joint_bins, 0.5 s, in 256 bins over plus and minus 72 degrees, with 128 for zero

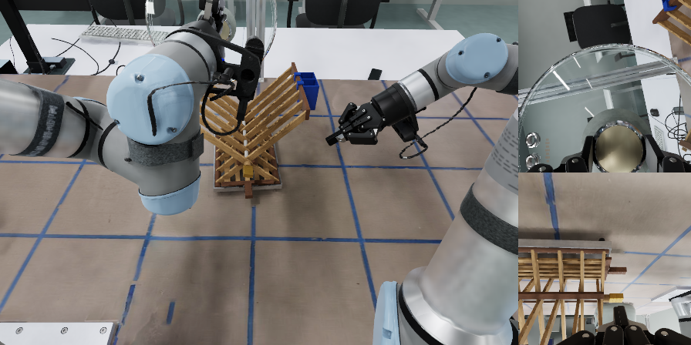R joints 72 -77 112 -90 -44 46, 471 -180 163, -16 82 -55, -98 -19 1, 0. L joints -121 -91 -131 32 114 96, 472 60 401, 98 -11 -17, -15 20 -97, 48. Camera -88 -10 630, 70 -1 -72, 0 -100 1

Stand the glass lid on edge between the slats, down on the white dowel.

128 128 128 128 128 128 0 123 103 126 165 128 124 22
